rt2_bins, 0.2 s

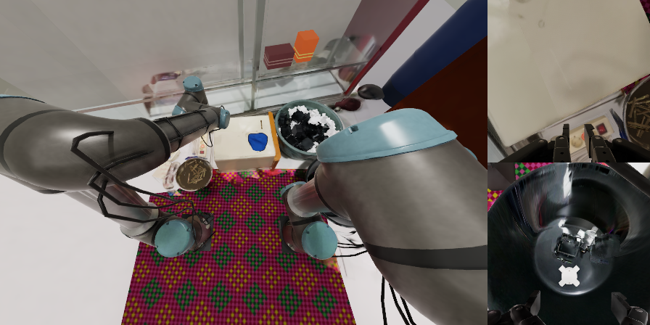R 227 -571 94, -1 0 -100, 100 -8 -1, 87. L 567 226 49, 0 0 -100, -92 38 0, 22. Camera 67 9 747, 38 1 -93, 2 -100 -1

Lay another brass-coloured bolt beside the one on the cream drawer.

0 128 128 128 128 128 128 0 95 163 114 128 129 163 190
